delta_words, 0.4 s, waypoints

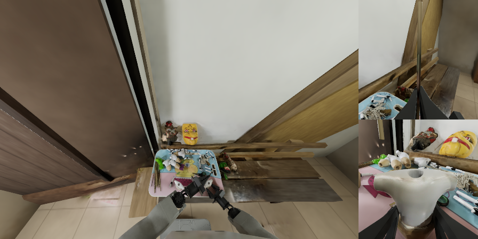R 220 903 198, -63 4 78, 78 1 63, 44. L 174 684 196, 86 -6 51, 51 -4 -86, 4. Base. Camera 957, 0 70 72, 100 0 0

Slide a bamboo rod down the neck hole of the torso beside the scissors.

R tipaway 0 close 7 L right 14 down 1 tipaway 1 cw 1 tipright 1 close 4 B500500500
